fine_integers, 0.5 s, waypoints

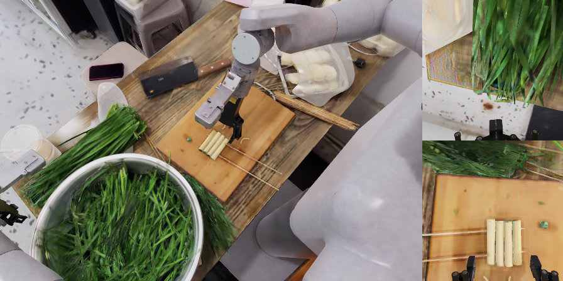R 333 5 94, -7 42 -90, 99 16 0, 69. L 570 511 66, 28 4 -96, -95 -13 -29, 0. Camera 141 236 751, 27 -27 -92, -72 -69 0
33343,515,9437,-18014,-21160,-4072,6902,56999,51141,6603,-21954,19081,-2771,0

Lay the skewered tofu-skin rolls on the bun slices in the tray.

33565,1555,7652,-18259,-21395,-3774,6954,56992,51172,6597,-21977,19074,-2788,0
